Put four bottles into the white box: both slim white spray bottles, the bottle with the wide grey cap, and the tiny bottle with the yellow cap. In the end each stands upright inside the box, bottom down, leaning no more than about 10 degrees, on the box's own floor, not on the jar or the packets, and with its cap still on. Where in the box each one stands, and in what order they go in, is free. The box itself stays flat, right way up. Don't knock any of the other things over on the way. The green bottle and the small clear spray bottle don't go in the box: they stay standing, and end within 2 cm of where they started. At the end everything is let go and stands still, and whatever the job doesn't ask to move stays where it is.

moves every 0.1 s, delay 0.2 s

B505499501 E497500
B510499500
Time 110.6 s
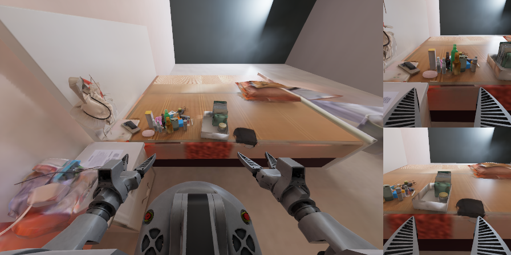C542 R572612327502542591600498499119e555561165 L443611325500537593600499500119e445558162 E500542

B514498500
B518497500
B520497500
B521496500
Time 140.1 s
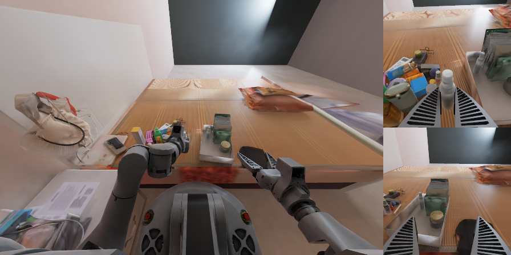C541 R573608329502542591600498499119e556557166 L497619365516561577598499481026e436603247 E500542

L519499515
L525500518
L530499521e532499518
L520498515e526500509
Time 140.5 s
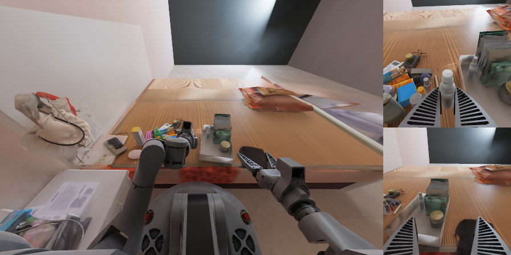C541 R573608329502542591600498499119e556557166 L507619371516561577598499481026e446604254 E500542

L523499513
L527500517
L531498521
L519497515e521496510
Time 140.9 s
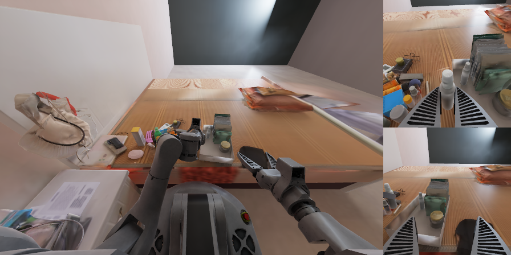C541 R573608329502542591600498499119e556557166 L517620377516562577598498480026e455603260 E500542

L519500516e521496508
L528505516
L532505520
L519502515
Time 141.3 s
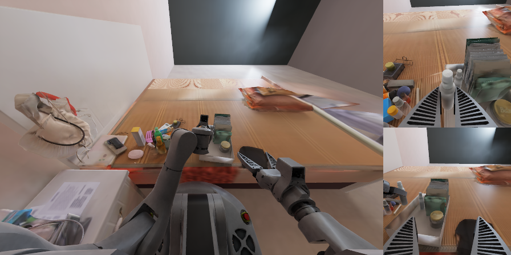C541 R573608329502542591600498499119e556557166 L527620384516562577598499481026e462601265 E500542

L510513510
L507527509
L506535510e496501498
L502522507e500501497
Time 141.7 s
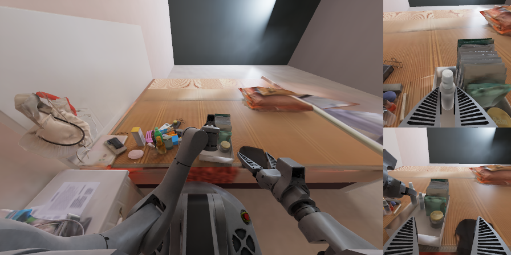C541 R573608329502542591600498499119e556557166 L534626388517561577598498481026e464599269 E500542

L502524502
L501532502
L497529501
L497519500
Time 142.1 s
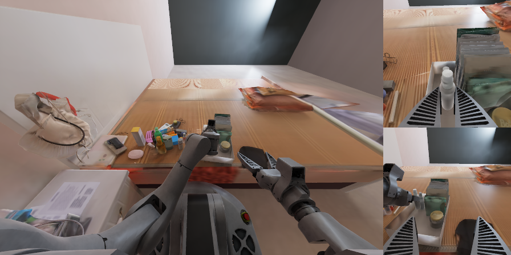C541 R573608329502542591600498499119e556557166 L535636391517561578598498481026e463599269 E500542

L498514500
L498511500
L498508500
L499505499500500501517
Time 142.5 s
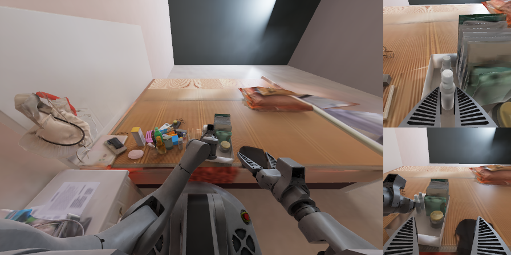C541 R573608329502542591600498499119e556557166 L534642391516561578598498481026e461600269 E500542

L499503499500500501517
L499502499500500500511
L499502499
L499502500
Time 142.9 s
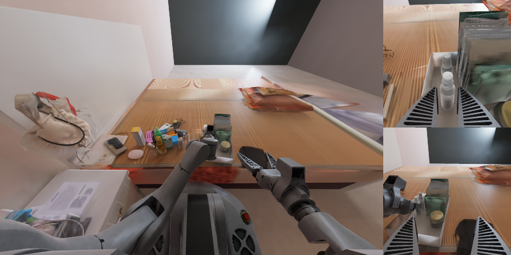C541 R573608329502542591600498499119e556557166 L535643391516561577598498481041e461600269 E500542

hold
hold
L498489489
L495478477
L496467471
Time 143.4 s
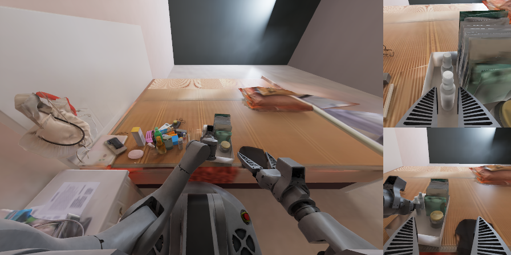C541 R573608329502542591600498499119e556557166 L534641390516561578598498481041e461600267 E500542

L498462470
L499462477e519502482
L500467483e521500487
L501481491
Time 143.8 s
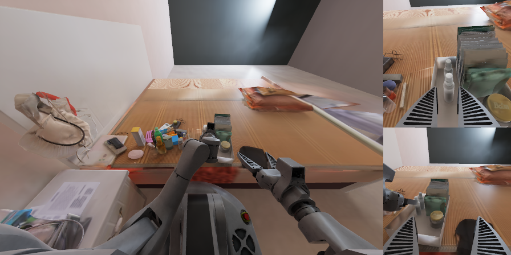C541 R573608329502542591600498499119e556557166 L532627380516561578598499481041e464602261 E500542

L499493497
L498500500
hold
hold
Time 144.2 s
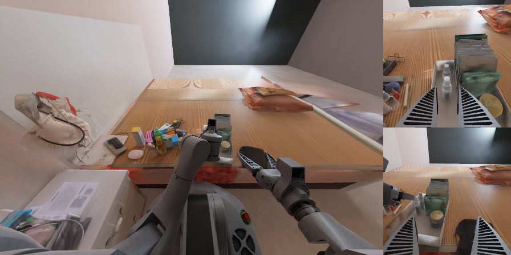C541 R573608329502542591600498499119e556557166 L532622377516561578598498481041e467602258 E500542

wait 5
L487503496
L475506492
L470509488
L469510487
L470510487
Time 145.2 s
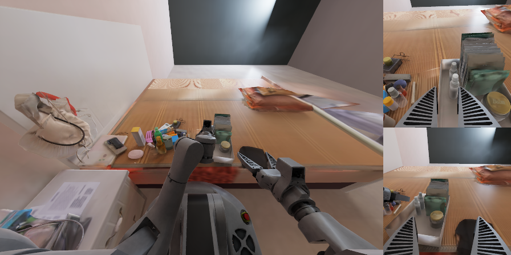C541 R573608329502542591600498499119e556557166 L523623375516561578598498482041e462603255 E500542

L470510487
L469510487
L470510487
L471510487500501501505
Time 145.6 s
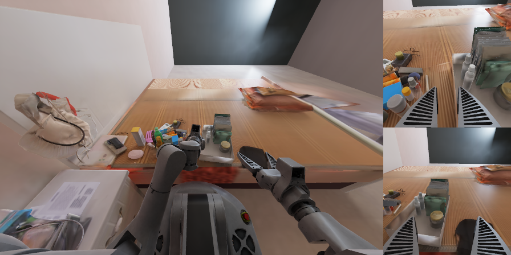C541 R573608329502542591600498499119e556557166 L510627371515561578598498482041e451605247 E500542

L470510487500501500505
L471509488
L473508488
L477507489
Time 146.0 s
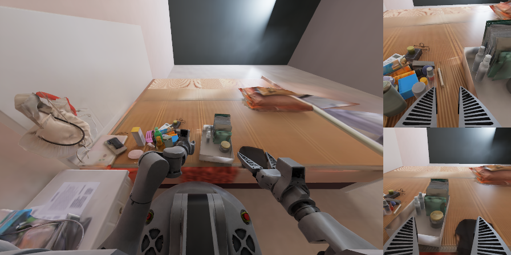C541 R573608329502542591600498499119e556557166 L495631366515561578598499482045e439604239 E500542

L481506490
L486505492e475492490
L491504494e478492495
L490502496
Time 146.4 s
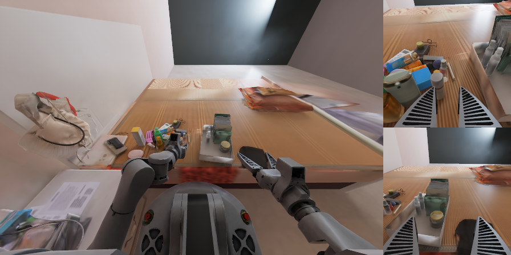C541 R573608329502542591600498499119e556557166 L488633363516561577598498481045e431602233 E500542

L493501496
L496501497
L497501497
L498501497e486494500
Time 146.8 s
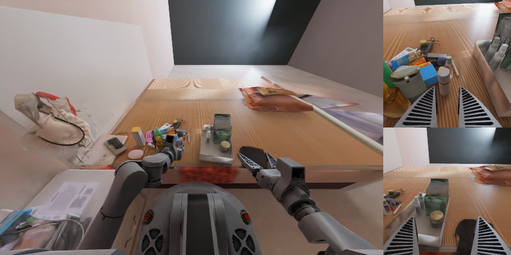C541 R573608329502542591600498499119e556557166 L483634362515561578598499481045e425599231 E500542

L499501498e485493501
L495501499
L496502498
L499502498
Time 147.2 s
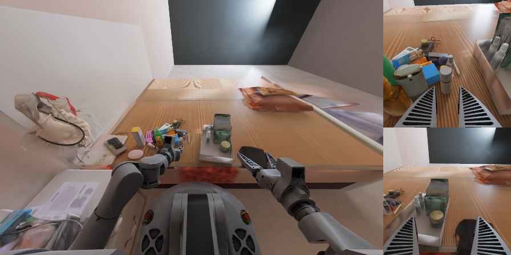C541 R573608329502542591600498499119e556557166 L481634362515561578598499481045e421598231 E500542

L502500499
L503499499
L503499499e495498502
L503500499e495498502
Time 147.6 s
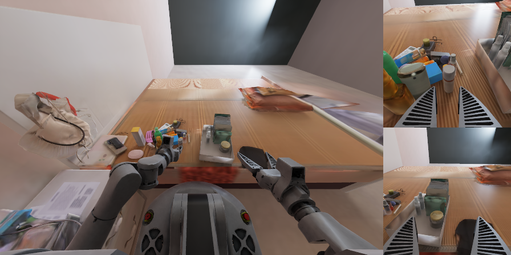C541 R573608329502542591600498499119e556557166 L481634361515561578598499481045e420597230 E500542

L502499501
L503500500
L502500500
hold
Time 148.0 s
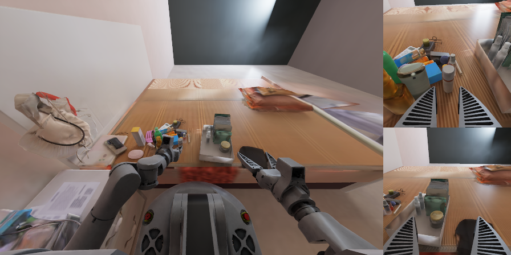C541 R573608329502542591600498499119e556557166 L481634361516561578598499481045e419597230 E500542

hold
hold
hold
L503510511
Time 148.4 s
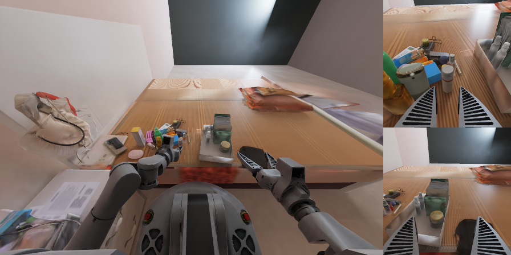C541 R573608329502542591600498499119e556557166 L481634361516561578598498481045e419597231 E500542

L505519522
L502521530
L501520532
L501516527
